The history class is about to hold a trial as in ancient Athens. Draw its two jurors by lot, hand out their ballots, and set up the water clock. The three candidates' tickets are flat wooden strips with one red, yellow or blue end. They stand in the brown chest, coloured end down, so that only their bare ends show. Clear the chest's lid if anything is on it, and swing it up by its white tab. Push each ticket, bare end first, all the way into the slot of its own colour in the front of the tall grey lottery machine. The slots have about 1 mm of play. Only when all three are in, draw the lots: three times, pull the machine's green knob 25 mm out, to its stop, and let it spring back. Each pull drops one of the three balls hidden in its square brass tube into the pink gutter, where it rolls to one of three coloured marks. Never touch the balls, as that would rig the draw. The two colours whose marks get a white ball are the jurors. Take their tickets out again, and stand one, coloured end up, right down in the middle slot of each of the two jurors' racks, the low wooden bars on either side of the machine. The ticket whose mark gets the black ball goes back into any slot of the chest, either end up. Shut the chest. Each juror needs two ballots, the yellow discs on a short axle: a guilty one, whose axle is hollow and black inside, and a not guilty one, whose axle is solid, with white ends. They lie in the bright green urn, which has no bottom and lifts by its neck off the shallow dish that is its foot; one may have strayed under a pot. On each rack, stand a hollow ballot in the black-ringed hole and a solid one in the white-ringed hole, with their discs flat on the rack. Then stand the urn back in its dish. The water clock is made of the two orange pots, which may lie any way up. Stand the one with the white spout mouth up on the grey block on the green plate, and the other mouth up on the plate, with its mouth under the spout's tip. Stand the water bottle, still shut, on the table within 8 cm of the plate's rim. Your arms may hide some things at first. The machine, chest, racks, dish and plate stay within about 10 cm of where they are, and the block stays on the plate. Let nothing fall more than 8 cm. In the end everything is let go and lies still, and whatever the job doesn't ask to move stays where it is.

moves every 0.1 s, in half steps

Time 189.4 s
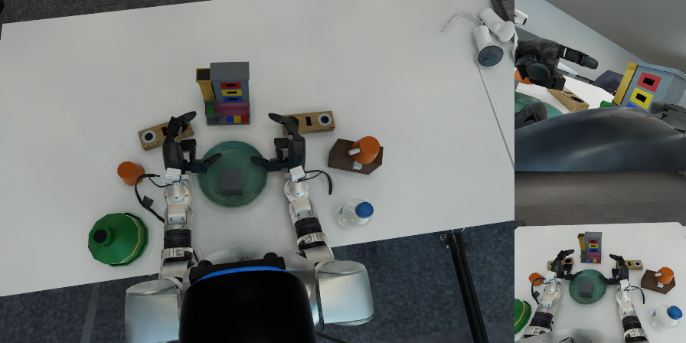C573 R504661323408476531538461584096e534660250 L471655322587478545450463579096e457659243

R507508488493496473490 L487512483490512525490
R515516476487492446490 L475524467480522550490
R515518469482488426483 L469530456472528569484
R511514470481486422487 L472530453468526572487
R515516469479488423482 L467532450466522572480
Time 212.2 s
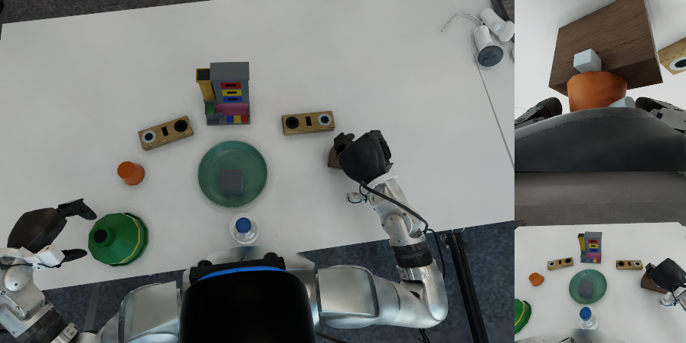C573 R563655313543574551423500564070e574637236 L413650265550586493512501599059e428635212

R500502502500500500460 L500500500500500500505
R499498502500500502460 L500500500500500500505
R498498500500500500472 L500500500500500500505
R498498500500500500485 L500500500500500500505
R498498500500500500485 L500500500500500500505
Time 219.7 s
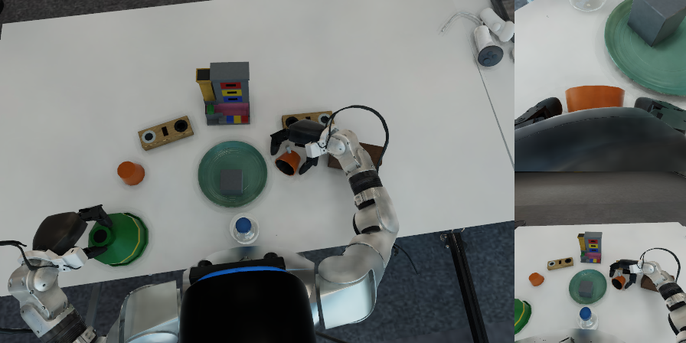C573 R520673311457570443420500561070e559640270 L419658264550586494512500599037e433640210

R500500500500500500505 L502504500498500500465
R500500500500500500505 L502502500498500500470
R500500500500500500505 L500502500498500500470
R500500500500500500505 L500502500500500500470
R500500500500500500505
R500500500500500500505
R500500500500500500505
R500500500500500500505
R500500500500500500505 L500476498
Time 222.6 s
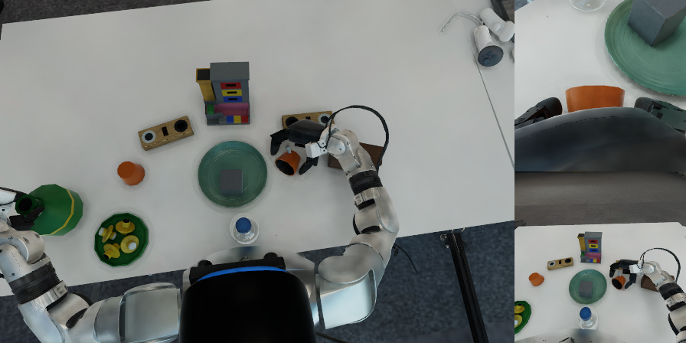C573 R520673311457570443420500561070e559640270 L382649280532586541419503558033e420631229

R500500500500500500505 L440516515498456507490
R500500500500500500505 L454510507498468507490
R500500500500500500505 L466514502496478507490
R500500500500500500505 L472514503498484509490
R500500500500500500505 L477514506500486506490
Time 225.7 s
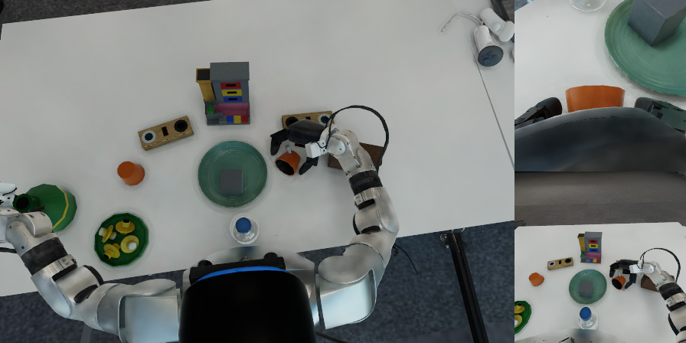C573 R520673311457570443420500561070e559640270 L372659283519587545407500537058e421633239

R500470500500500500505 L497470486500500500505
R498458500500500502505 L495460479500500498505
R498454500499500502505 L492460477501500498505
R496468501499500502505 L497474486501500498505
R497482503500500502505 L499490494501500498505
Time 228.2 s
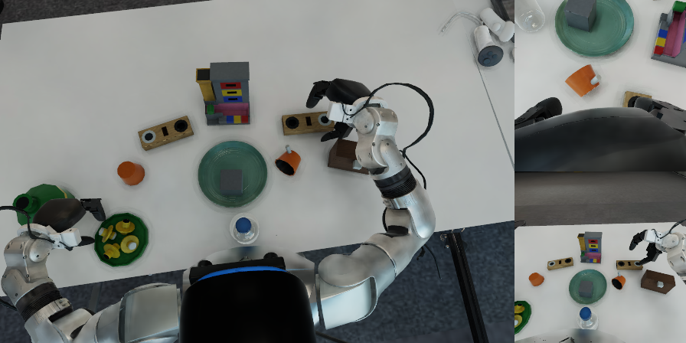C573 R533641324445582482470501595071e569627269 L407669269538588473525519595038e423633222

R500498500500500500505
R500500500500500500505
R500500500500500500505
R500500500500500500505
R500500500500500500505
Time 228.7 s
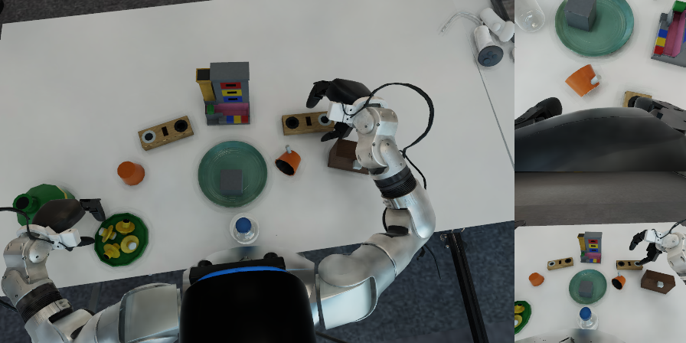C573 R533641324445582482470501595071e569627269 L407669269539588473524518595038e423633222

R500500500500500500505
R500500500500500500505 L503510497
R500500500500500500505 L507520494501500498500
R500500500500500500505 L508528492
R500500500500500500505 L508530490500500500500
R500500500500500500505 L506522492
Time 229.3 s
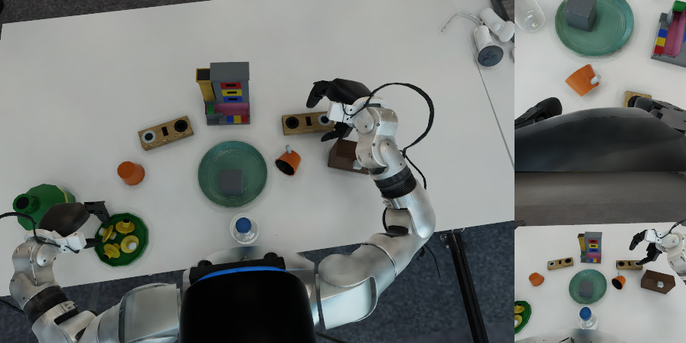C573 R533641324445582482470501595071e569627269 L408672268541588476523515596038e424635221

R500500500500500500505 L503512495
R500500500500500500505 L501504498
R500500500500500500505 L501504498
R500500500500500500505 L501504498496504501473
R500500500500500500505 L501502498498504500473
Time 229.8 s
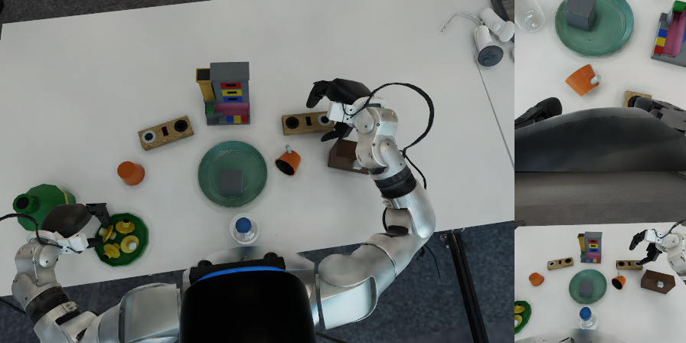C573 R533641324445582482470501595071e569627269 L409674268541588476523515596024e424635221

R500500500500500500505 L501502498498502500481
R500500500500500500505 L500500500498502500492
R500500500500500500505
R500500500500500500505
R500500500500500500505
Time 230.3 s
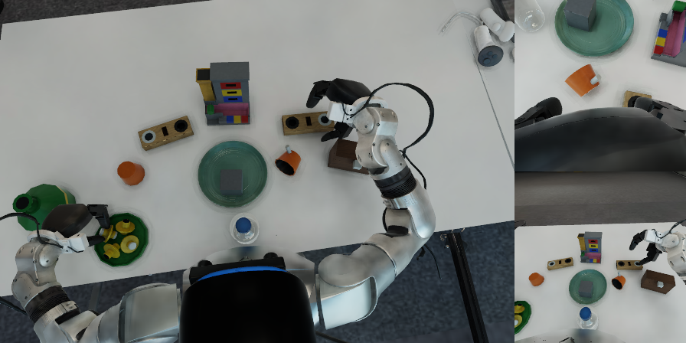C573 R533641324445582482470501595071e569627269 L409674268541588475524516596016e424635221

R500500500500500500505 L500480500500500500504
R500500500500500500505 L500460500
R500500500500500500505 L500442502
R500500500500500500505 L500436506
R500500500500500500505 L501458506
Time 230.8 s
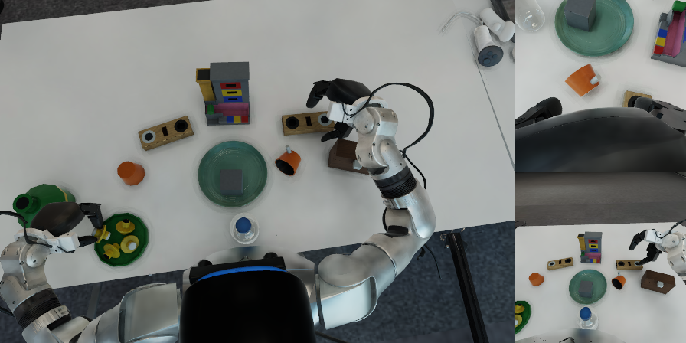C573 R533641324445582482470501595071e569627269 L409666267540587473525518595016e423632219

R500500500500500500505 L501478504
R500500500500500500505 L500492502
R500500500500500500505 L500496500
R500500500500500500505
R500500500500500500505 L500496502
R500500500500500500505
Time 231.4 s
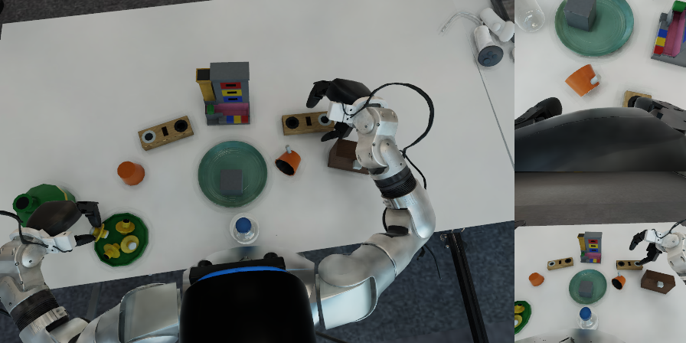C573 R533641324445582482470501595071e569627269 L409664268541588474524517596016e423631219

R500500500500500500505
R500500500500500500505
R500500500500500500505
R500500500500500500505
R500500500500500500505 L509478527498504507500
R500500500500500500505 L517454553495506514500
R500500500500500500505 L528446582494512526500
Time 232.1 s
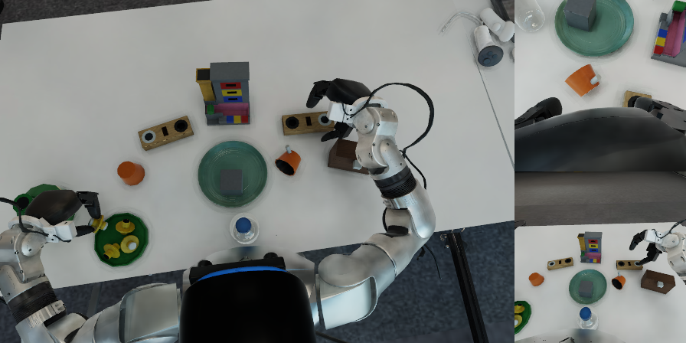C573 R533641324445582482470501595071e569627269 L410660272537589473525518595016e422630221

R500500500500500500505 L533454591496516532500
R500500500500500500505 L534472597498520542500
R500500500500500500505 L532486597499522548500
R500500500500500500505 L531498600508526556500
R500500500500500500505 L526504599515528560500
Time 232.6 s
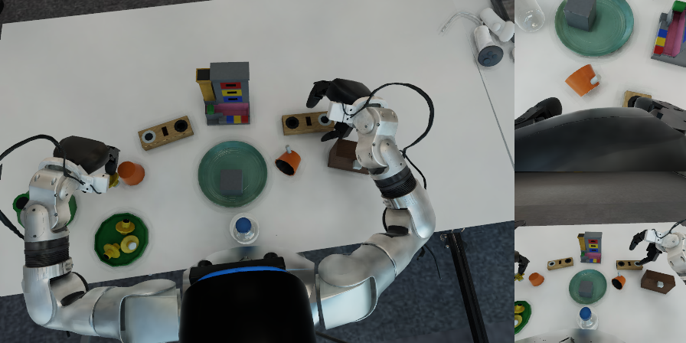C573 R533641324445582482470501595071e569627269 L419651297500597475537523590016e419627239

R500500500500500500505 L526510595522532563500
R500500500500500500505 L523508593526534564500
R500500500500500500505 L522512589532536562500
R500500500500500500505 L520514590533538560500
R500500500500500500505 L519526586537538559500
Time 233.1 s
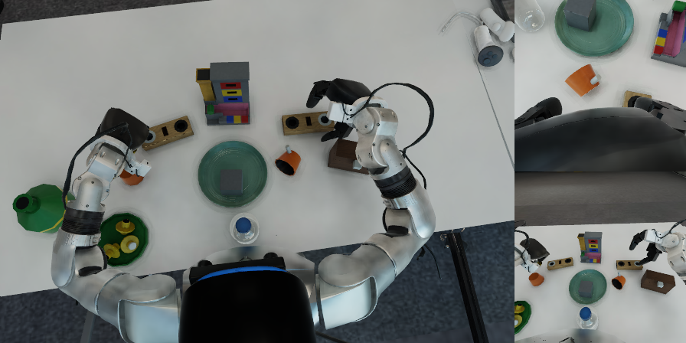C573 R533641324445582482470501595071e569627269 L426655317457590502552522583016e423631251

R500500500500500500505 L519534584539540558500
R500500500500500500505 L512542565532532546500
R500500500500500500505 L506544550525524535500
R500500500500500500505 L501522531515512521500
R500500500500500500505 L500502518510506514500
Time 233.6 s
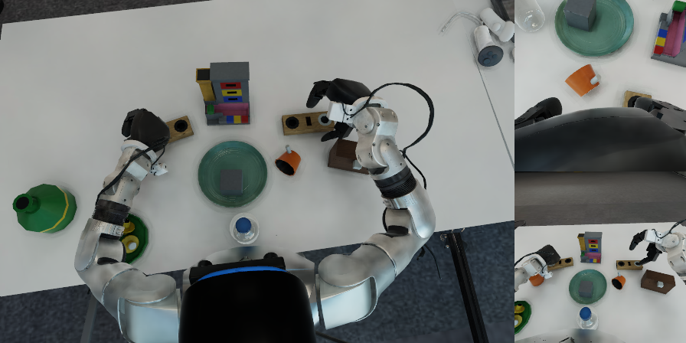C573 R533641324445582482470501595071e569627269 L428666327440576525561523576016e428637255

R500500500500500500505 L500490510506502507500
R500500500500500500505 L505488511505502505500
R500500500500500500505 L504488509505502505500
R500500500500500500505 L504488509505502505500
R500500500500500500505 L502488508
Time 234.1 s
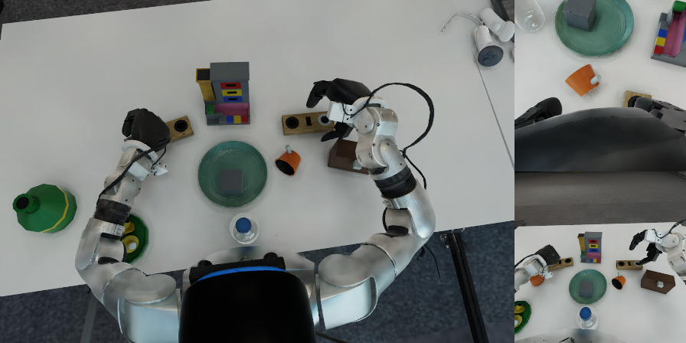C573 R533641324445582482470501595071e569627269 L428665328439574527561523576016e428637255

R500500500500500500505 L501492506
R500500500500500500505 L503496503
R500500500500500500505 L502496501
R500500500500500500505 L500498502
R500500500500500500505
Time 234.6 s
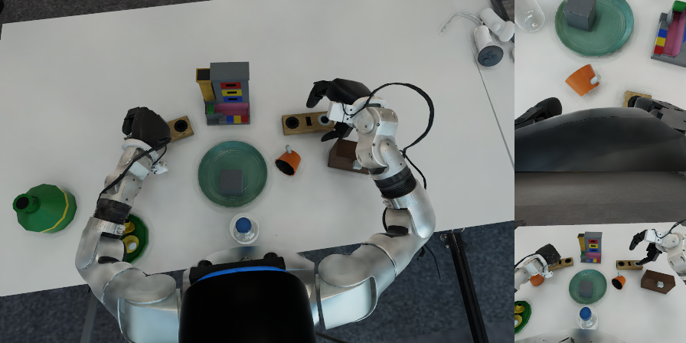C573 R533641324445582482470501595071e569627269 L428664328438574528561522576016e428637255

R500500500500500500505
R500500500500500500505
R500500500500500500505
R500500500500500500505 L504506499
R500500500500500500505 L505510497497498503500
R500500500500500500505 L505512497
R500500500500500500505 L503514497
